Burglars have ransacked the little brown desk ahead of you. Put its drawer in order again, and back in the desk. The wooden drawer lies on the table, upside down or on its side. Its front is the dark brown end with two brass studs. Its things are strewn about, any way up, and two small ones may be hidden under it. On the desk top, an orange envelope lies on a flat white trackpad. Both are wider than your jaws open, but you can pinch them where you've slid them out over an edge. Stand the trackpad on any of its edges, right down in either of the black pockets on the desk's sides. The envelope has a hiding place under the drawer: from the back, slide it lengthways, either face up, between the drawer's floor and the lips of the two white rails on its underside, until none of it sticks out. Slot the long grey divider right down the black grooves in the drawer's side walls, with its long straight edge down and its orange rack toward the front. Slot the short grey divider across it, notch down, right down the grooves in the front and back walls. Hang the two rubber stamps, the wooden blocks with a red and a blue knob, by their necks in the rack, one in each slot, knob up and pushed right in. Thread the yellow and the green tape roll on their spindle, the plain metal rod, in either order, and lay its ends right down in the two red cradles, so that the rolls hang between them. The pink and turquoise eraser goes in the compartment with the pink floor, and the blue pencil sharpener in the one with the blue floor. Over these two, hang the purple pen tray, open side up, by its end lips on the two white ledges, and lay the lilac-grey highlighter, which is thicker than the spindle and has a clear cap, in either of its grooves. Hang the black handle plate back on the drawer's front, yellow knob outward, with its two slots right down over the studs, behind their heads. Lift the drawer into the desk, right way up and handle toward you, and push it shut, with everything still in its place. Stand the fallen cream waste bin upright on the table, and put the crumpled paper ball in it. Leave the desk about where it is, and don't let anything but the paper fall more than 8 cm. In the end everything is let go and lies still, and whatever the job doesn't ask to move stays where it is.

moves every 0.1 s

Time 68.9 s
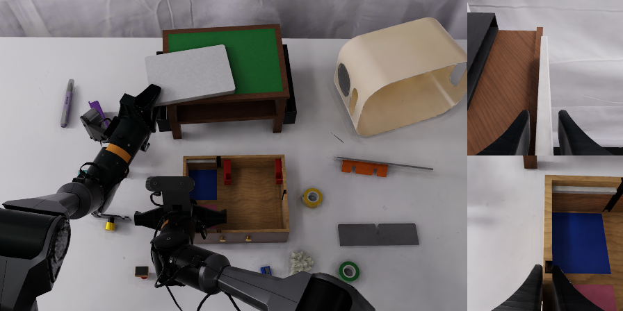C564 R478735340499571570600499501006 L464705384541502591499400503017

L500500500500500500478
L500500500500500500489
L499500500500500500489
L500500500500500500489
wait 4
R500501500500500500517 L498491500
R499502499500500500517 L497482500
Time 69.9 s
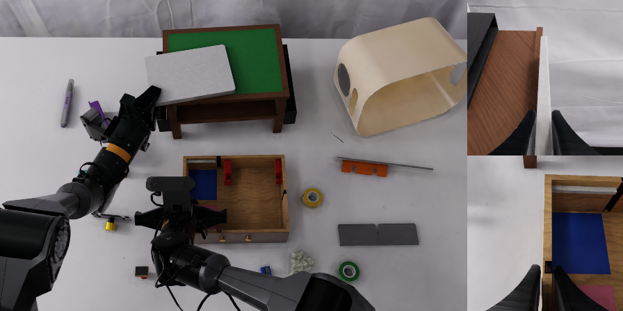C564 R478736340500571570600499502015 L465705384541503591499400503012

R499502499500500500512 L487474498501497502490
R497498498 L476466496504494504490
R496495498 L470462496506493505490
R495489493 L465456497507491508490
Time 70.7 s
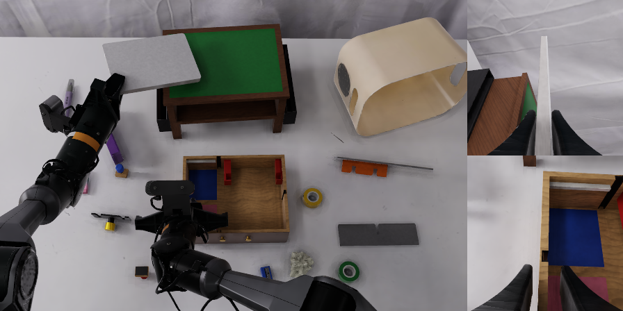C564 R478733337500571571600497502022 L448693382526512596520402507012

R502465468499500502500 L474452500505493521490
R506464469 L477450502505494522490
R519471479497499501500 L483453502505495521490
R531477489495499501500 L489457502504497518490
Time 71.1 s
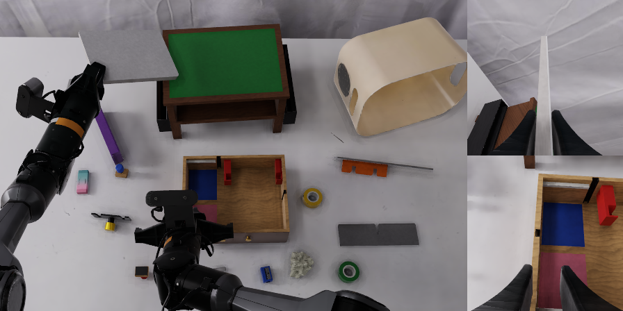C564 R482723329499572570600498504022 L441685383517520596543411511012

R539482497494498500500 L492461502504498516490
R526487500496499501500 L496466501505499510490
R525488500496498502500 L498466501505499511490
R528488499495497502500 L498465502504499512490
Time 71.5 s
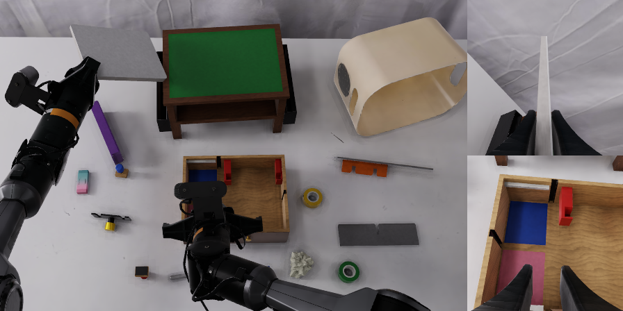C564 R494720330500575566600496506022 L438683383511526596557419516012

R535487500494497502500 L497462503504499513490
R524489500496498503500 L500464502505500508490
R525490499496498503500 L502465502504500509490
R528490499496497502500 L503466502503501511490
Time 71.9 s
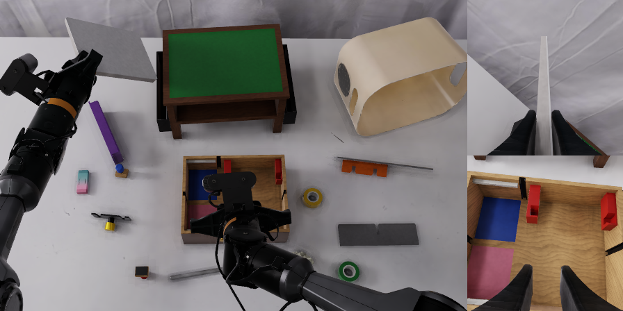C564 R505718330498579562600496508022 L437680384507532595567428519012

R535489500495497502500 L503465502502501513490
R524490500496498502500 L503467501504501509490
R524491500496497503500 L504468502504501510490
R528491499496497503500 L506469503503502511490
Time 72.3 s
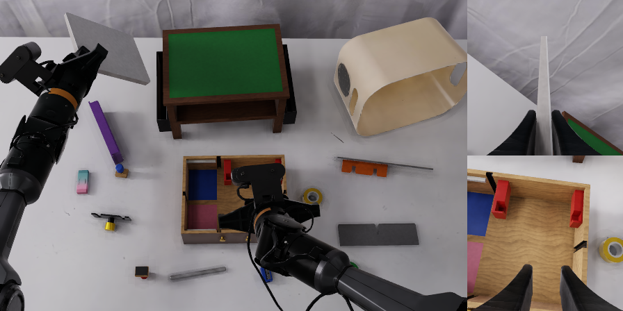C564 R517716331497582557599496511022 L437678385503537593575438523012

R535490500495496502500 L507469504501502513490
R523491500497498502500 L506473503502502510490
R523492500497497502500 L507477504501502510490
R527492501496497503500 L508479505500503511490
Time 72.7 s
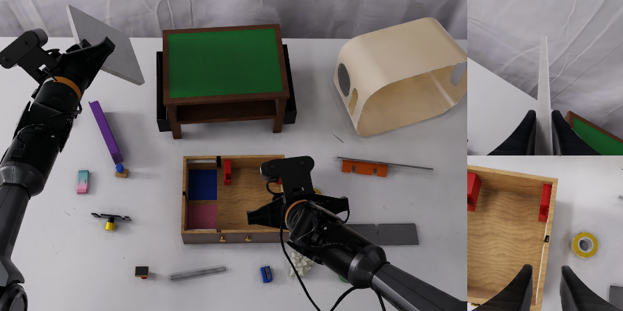C564 R526715331496584554599496513022 L438675385500541591581447524012

R535491501495496503500 L510480506498503513490
R522492500497497503500 L508480504500503509490
R522492500497497503500 L510481504500503509490
R527492502497497503500 L512482505499504510490
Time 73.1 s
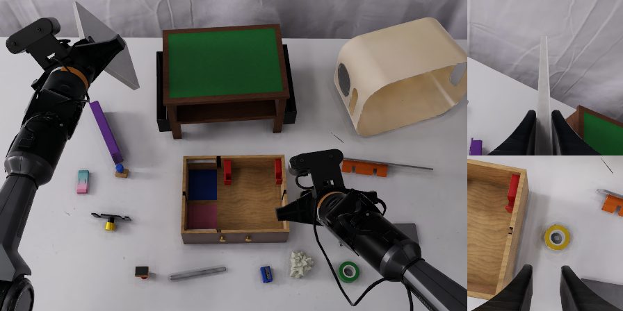C564 R539714332495588548599497517022 L440674387496547588589462525012

R535492503497496502500 L515483506498505511490
R522493501498497502500 L512483504500504508490
R522496500497497502500 L514485505499504508490
R528498500496497502500 L517486506498505509490
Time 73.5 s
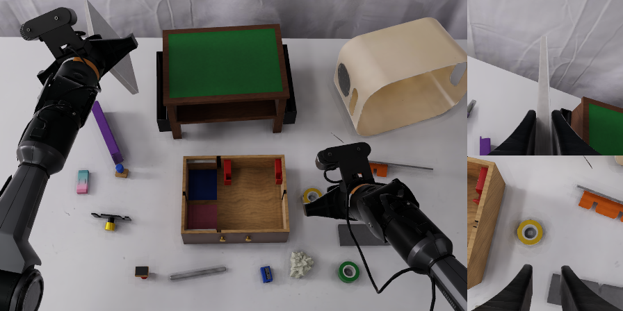C564 R550714333493590544598498520022 L443675388493553585594474524012

R535500500495496502500 L520487507497506511490
R522498499497497502500 L528492508495508513490
R507496499 L533496508493508514490
R498495499 L529495506495507511490
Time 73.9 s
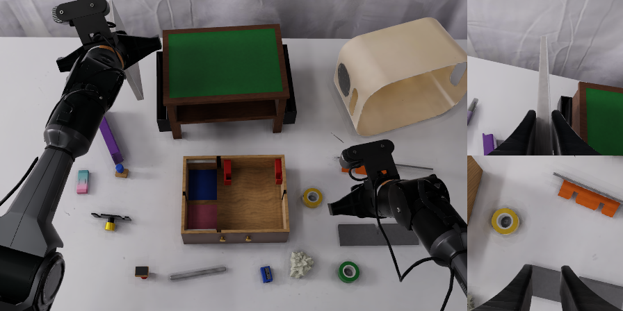C564 R558715333492591540597499523022 L450677390491560580597489519012

R495494499 L525496505498506507490
R495494499 L521495505500506504490
R495494500 L518493505502505503490
R496495500 L516492505502504503490
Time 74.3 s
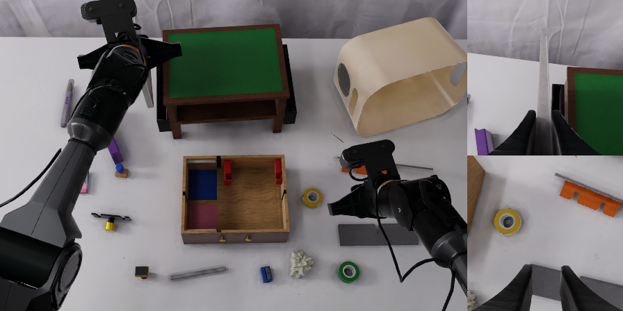C564 R558714333491591540597500522022 L458681391491565576599497513012

R497497500 L513490504503504502490
R498497501 L512488503503504502490
R498498501 L510487503503503502490
L510487504503503501490
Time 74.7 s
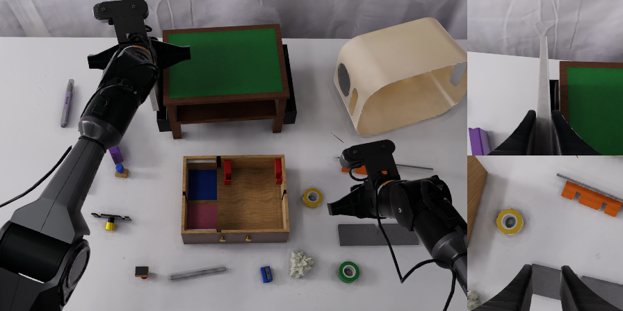C564 R558714333490591540597501522022 L462683392492566574599500511012

L510487504504503501490
L510488503504503501490
L507486503504502500490
L505484503504502500490
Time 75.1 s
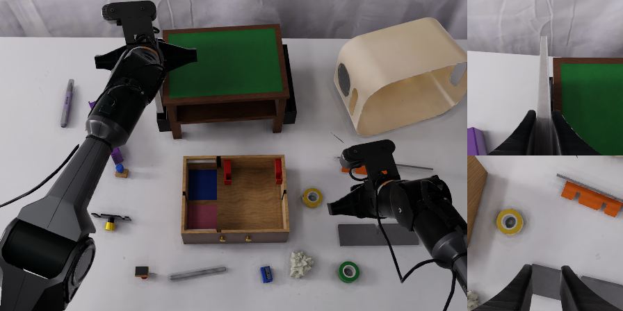C564 R558714333490591540597501522022 L464685392492567574600501509012

L502482502505502500490
L502482502505502500490
L502482502505501499490
L502482502505501499490
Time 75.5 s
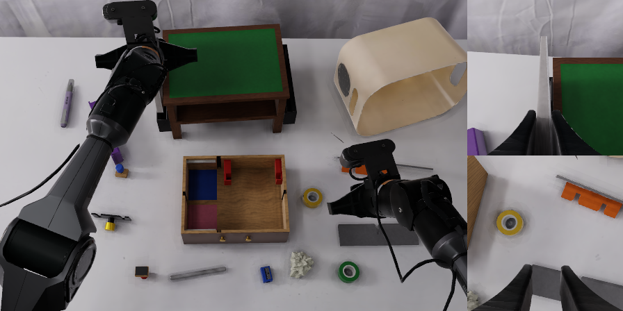C564 R557714333490591540597501522022 L464685392492567574600502509012

L502483502505501499490
L501485501504501500490
L501488501503501500490
L501492501
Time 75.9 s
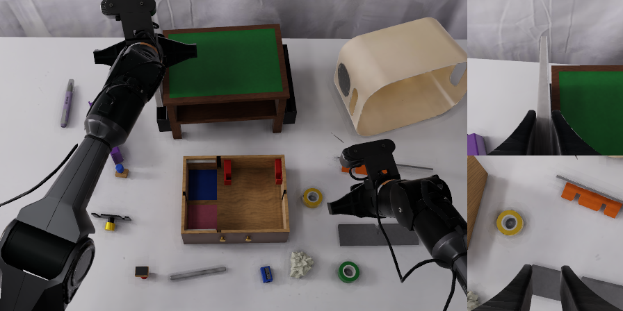C564 R557714333490591540597501522022 L464682393493565576600501509012

L501496500
hold
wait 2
L500504500
L500507500
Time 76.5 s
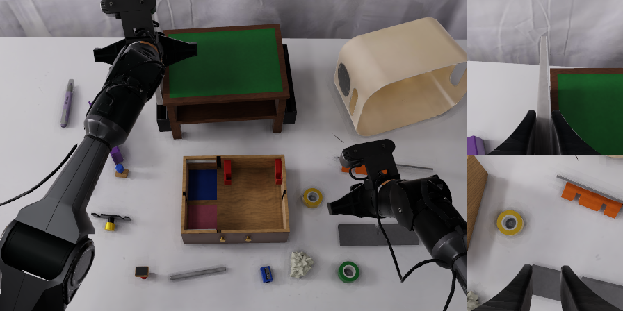C564 R557714333490591540597501522022 L465681393493564577600501508012

L501510500
L501513500
L500512500
L500512499
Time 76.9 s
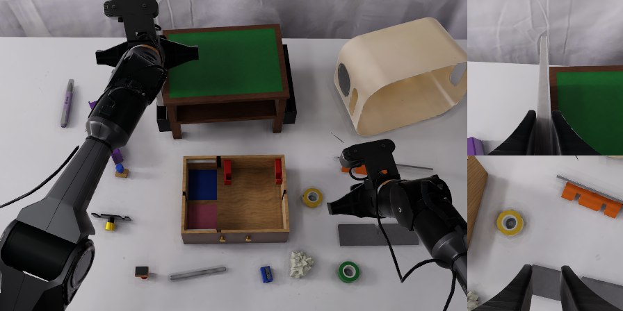C564 R557714333490591540597501522022 L465683393493564577600502507012

L500513499500499499490
L499512498
L500511497501499499490
L500510496502499499490
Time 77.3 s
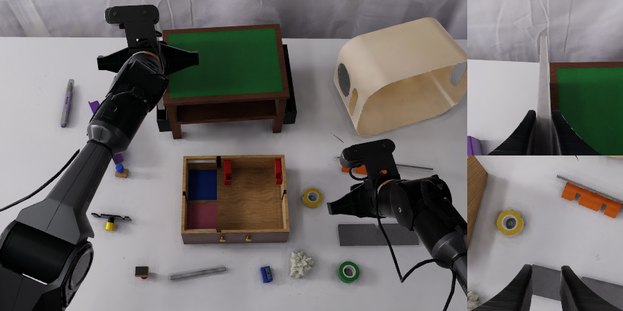C564 R557714333490591540597501522022 L465686392493563578600501507012

L500509496
L500509496502500499490
L500510495502500500490
L500509496
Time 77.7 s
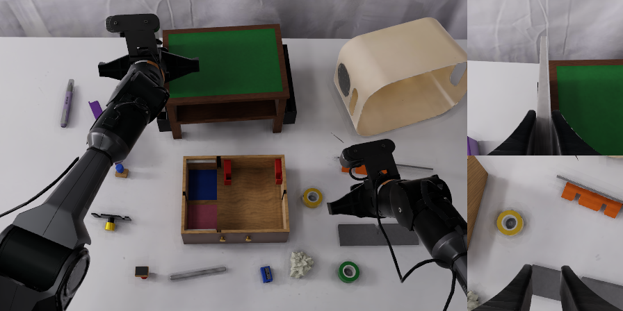C564 R557714333490591540597501522022 L465688391494560580600501507012

L500510496502499500490
L500510495
L499510495502499499490
L499511496
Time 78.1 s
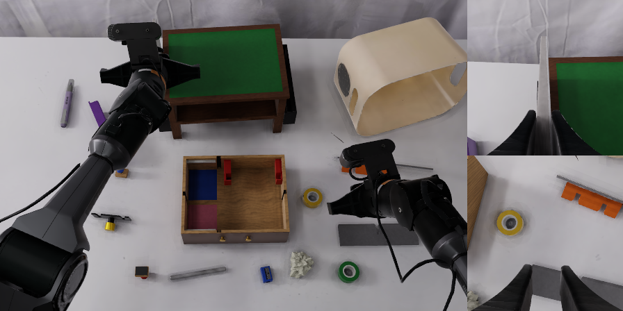C564 R557714333490591540597501522022 L465689390494558581600502507012

L499512497
L499511498
L499512498
L499513498
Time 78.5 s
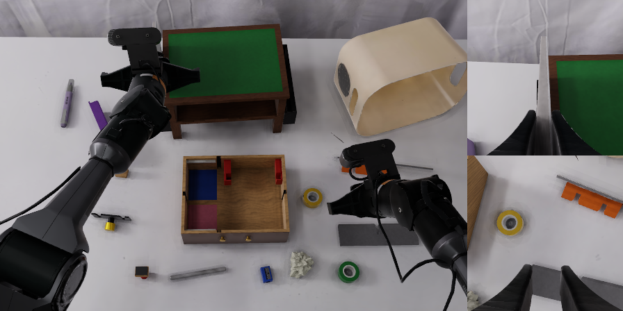C564 R557714333490591540597501522022 L465691390494557582600501507012

L499514498
L499515498
L500516498
L499516499
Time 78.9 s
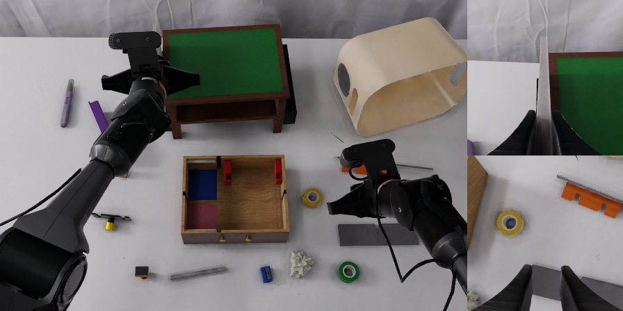C564 R557714333490591540597501522022 L465693390494556583600501507012

L499517499
L500519498
L499519498497498500490
L499518499497498500490
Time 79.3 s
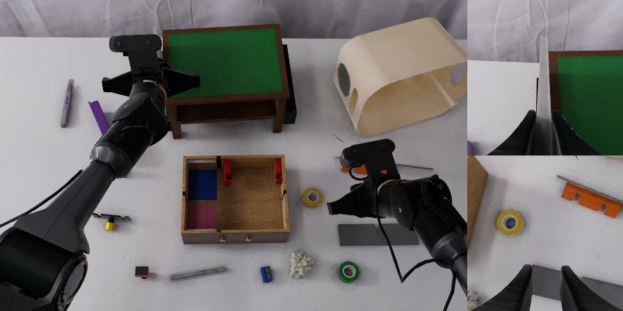C564 R557714333490591540597501522022 L465694390494555583600501507012

L500516499497499500490
L499516498497499499490
L499515498497499499490
L499515498497498499490
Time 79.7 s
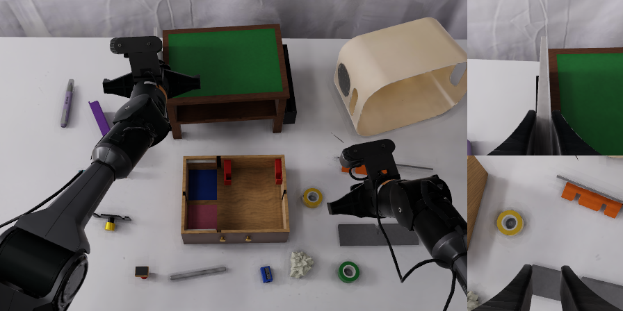C564 R557714333490591540597501522022 L465695390494556583600501507012

L499512499497498500490
L499509499
L500505499
L499505499
L499504499
L499504499
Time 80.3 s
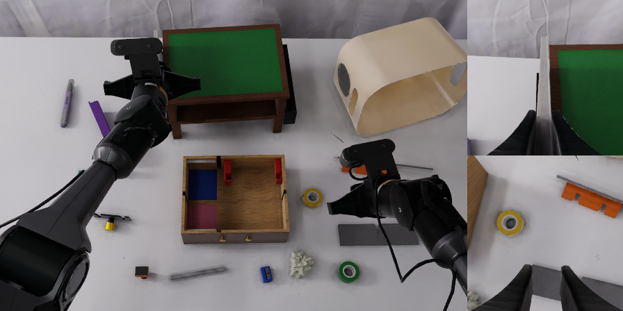C564 R557714333490591540597501522022 L465697390494556582600501507012

L500504499
L500504499
L499504499
L499503499
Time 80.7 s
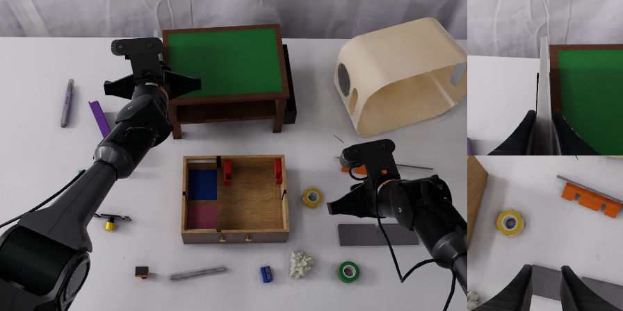C564 R557714333490591540597501522022 L465697390493556582600501508012

L499503499
L499503499
L499503499
L499503499
L499503499
L499503499
L499502499
L500502499
L500502499
L500502500
L500503499500500499516
L500504499499500499516
L499504499499500500511
L499497502
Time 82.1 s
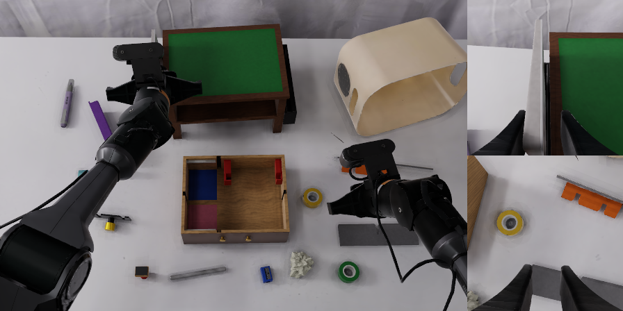C564 R557714333490591540597501522022 L465700389493559580600500509026

L499486494
L500478485
L500470475
L499461470503500500500
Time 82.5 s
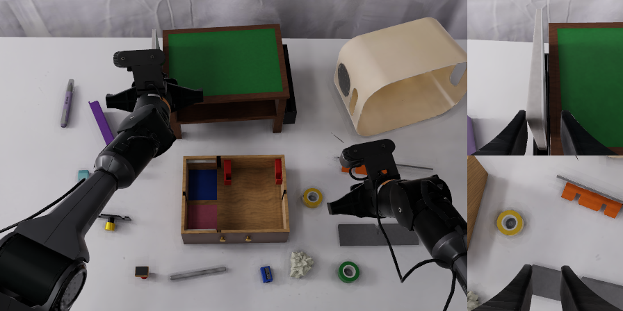C564 R557714333490591540597501522022 L466699384493561579600501508026

L486470472498500499505
L473484475493500499505
L470494480491500499500
L466504483490500500500
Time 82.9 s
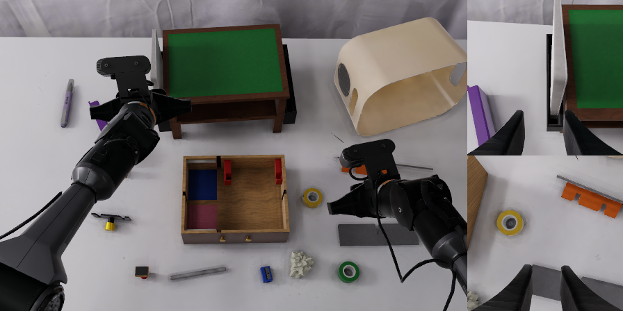C564 R557714333490591540597501522022 L462695374494568574600500508030

L466509485490500500500
L465512485490500500500
L474505490494500500500
L475507490494501500500
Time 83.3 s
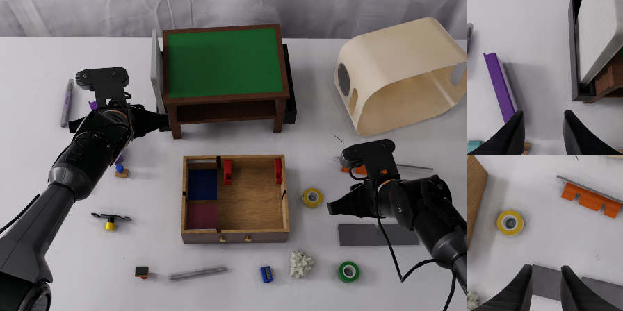C564 R557714333490591540597501522022 L452703368494578562600501509030

L473510489494501499500
L468515488492500499500
L474509492494500500500
L475509492494500500506
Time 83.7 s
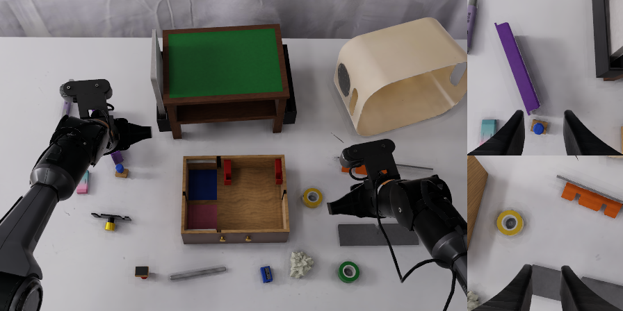C564 R557714333490591540597501522022 L444710363496586551600500509032

L474515491493501500506
L470522488491500500500
L475517492494500500500
L476519492494500501500
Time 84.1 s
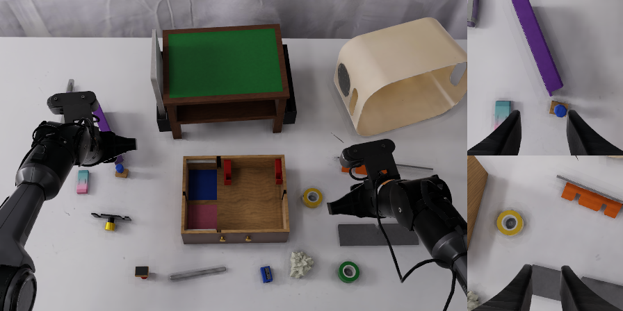C564 R557714333490591540597501522022 L437718358497591542600499508036

L474521492493500501500
L472525491492500501500
L476519493494500500500
L480517495496500500505
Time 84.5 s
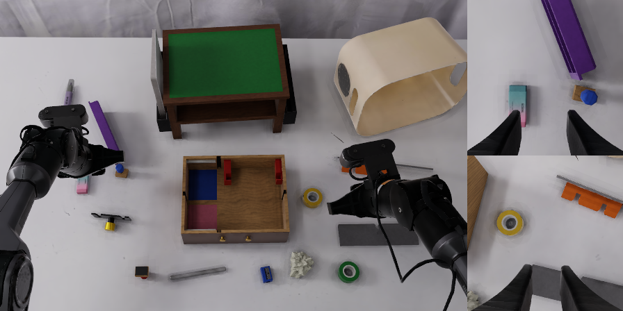C564 R557714333490591540597501522022 L431726354498595532600499509037

L483514497498501501505
L484513499498501501500
L485510501
L487507503501500501500
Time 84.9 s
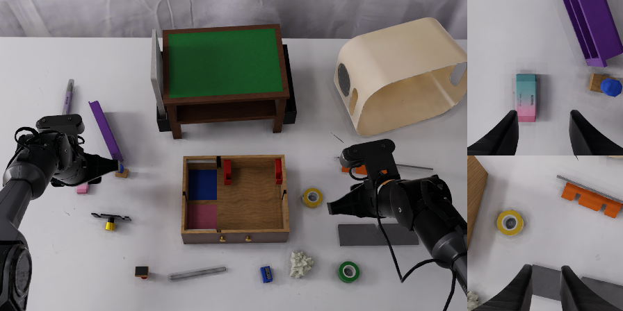C564 R557714333490591540597501522022 L428732351499596526600499508040

L488505504
L488504505502500502500
L488503505
L489503505502500502500
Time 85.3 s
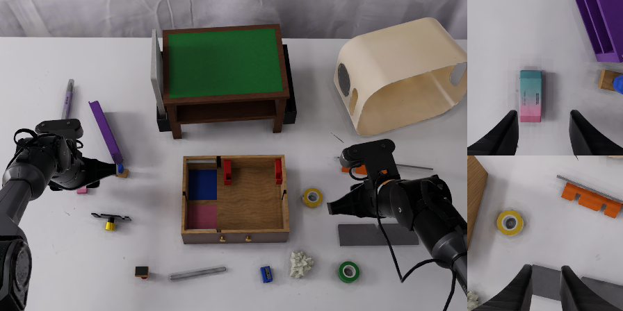C564 R557714333490591540597501522022 L427735350499597524600499508040

L488503505
L489500505502500501500
L490498506503500501500
L492496507503500501500
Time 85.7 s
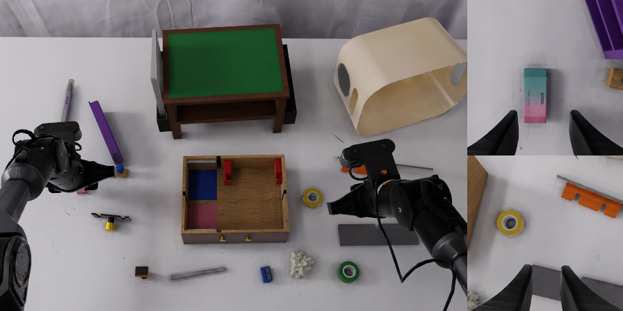C564 R557714333490591540597501522022 L426737350499597523600499508040

L493495507503500502500
L493495507503500502500
L493495507503500502500
L493495507503500502500
L494495506503500501500
L496496505
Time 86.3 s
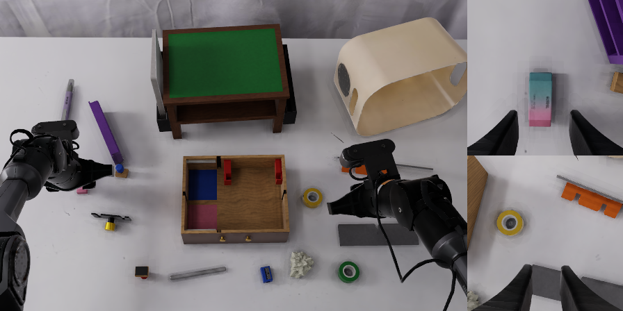C564 R557714333490591540597501522022 L425736351498597524600499508040

L498497503
L500498502
hold
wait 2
L500505502
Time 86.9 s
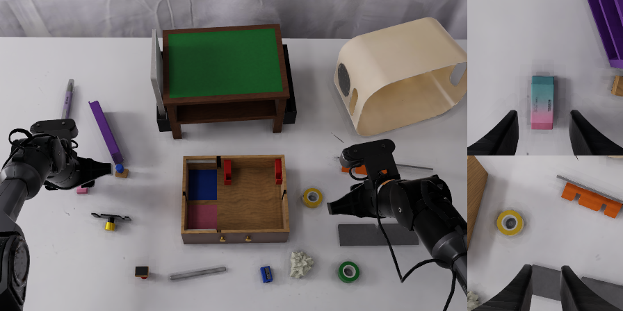C564 R557714333490591540597501522022 L424736351498597525600500508040

L499511504
L499514504500501501500
L499513502
L500512501
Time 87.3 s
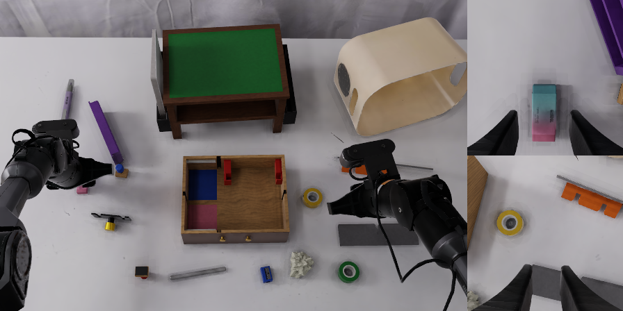C564 R557714333490591540597501522022 L424739353498596527600500508040

L500511501
L500512501
L500513501
L500512501
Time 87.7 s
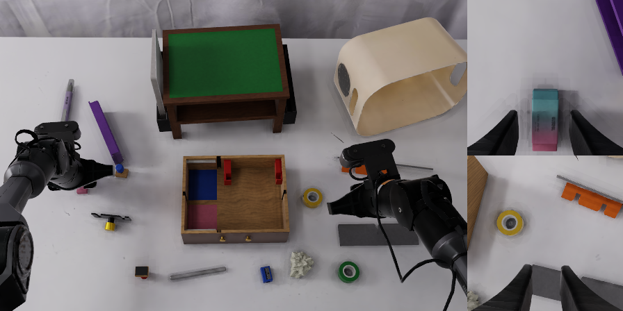C564 R557714333490591540597501522022 L424742353498596526600501507040

L500511501500501499500
L501508501
L500506499
L501505498
